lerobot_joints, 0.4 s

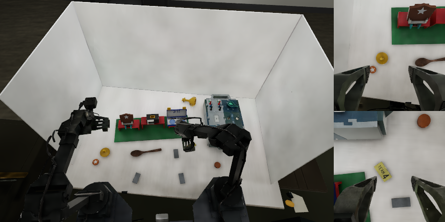R joints 34 13 33 -22 59 145, 272 -181 93, 0 -38 -93, -99 10 -4, 64. L joints 0 -23 34 0 63 0, 292 292 275, 27 1 -96, 0 -100 -1, 65. Camera -167 -8 1059, 57 -4 -82, -6 -100 1
{"right_j1.pos": 34.0, "right_j2.pos": 12.9, "right_j3.pos": 32.7, "right_j4.pos": -21.9, "right_j5.pos": 59.4, "right_j6.pos": 145.2, "right_grip.pos": 96, "left_j1.pos": 0.1, "left_j2.pos": -23.2, "left_j3.pos": 34.2, "left_j4.pos": 0.0, "left_j5.pos": 62.6, "left_j6.pos": -0.5, "left_grip.pos": 98}

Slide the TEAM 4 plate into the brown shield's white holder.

{"right_j1.pos": 28.7, "right_j2.pos": 11.1, "right_j3.pos": 34.1, "right_j4.pos": -15.1, "right_j5.pos": 54.8, "right_j6.pos": 153.0, "right_grip.pos": 98, "left_j1.pos": 0.1, "left_j2.pos": -23.2, "left_j3.pos": 34.2, "left_j4.pos": 0.0, "left_j5.pos": 62.6, "left_j6.pos": -0.5, "left_grip.pos": 98}
